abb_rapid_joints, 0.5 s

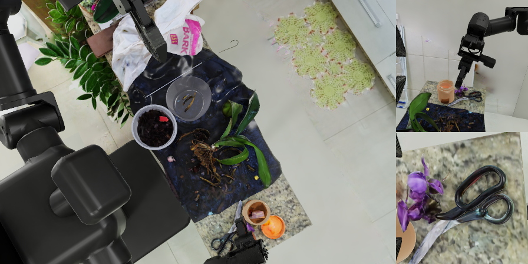R joints 99 -85 -98 -126 24 -46 69, 319 -361 49, 18 -3 -98, 17 98 0, 89. L joints 32 118 52 -88 61 -63 -71, 361 144 459, -4 -86 -50, -8 51 -86, 24. Camera 271 -133 1198, 8 13 -99, 83 -55 0
T_ROB_R: MoveAbsJ [99.2,-84.8,-98.5,-125.7,23.9,-45.8,69.4], vmax, fine, tool0;
T_ROB_R: g_MoveTo 88.8;
T_ROB_L: MoveAbsJ [31.9,118.1,52.1,-87.5,60.9,-63.3,-70.7], vmax, fine, tool0;
T_ROB_L: g_MoveTo 24.3;

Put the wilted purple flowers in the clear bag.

T_ROB_R: MoveAbsJ [102.9,-86.3,-96.0,-124.6,31.0,-44.5,63.6], vmax, fine, tool0;
T_ROB_R: g_MoveTo 88.2;
T_ROB_L: g_MoveTo 24.4;
